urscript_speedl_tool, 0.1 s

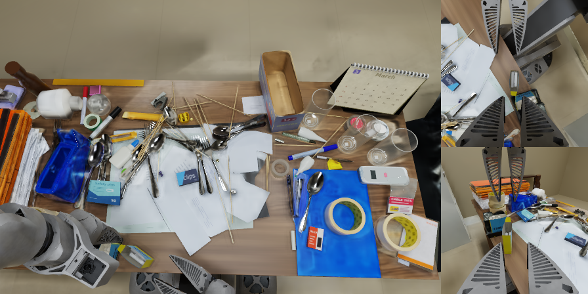R -129 713 -39, -76 47 46, 52 0 85, 48. L -245 646 10, 5 100 -3, -52 0 -86, 34. Camera 812, -1 94 34, 100 1 0

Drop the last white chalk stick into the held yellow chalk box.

halt
